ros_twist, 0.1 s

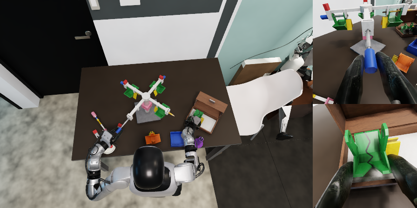R 363 -288 36, 72 -48 -50, -56 -83 0, 52. L 253 182 193, 76 -59 -27, -61 -79 -1, 16. Camera -102 -7 1198, 45 -2 -89, -4 -100 1

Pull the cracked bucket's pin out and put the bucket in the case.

right_twist: {linear: {x: 0.000, y: 0.000, z: 0.000}, angular: {x: 0.00, y: 0.00, z: 0.00}}
right_gripper: {position: 0.011}
left_twist: {linear: {x: 0.000, y: 0.000, z: 0.000}, angular: {x: 0.00, y: 0.00, z: 0.00}}
left_gripper: {position: 0.000}
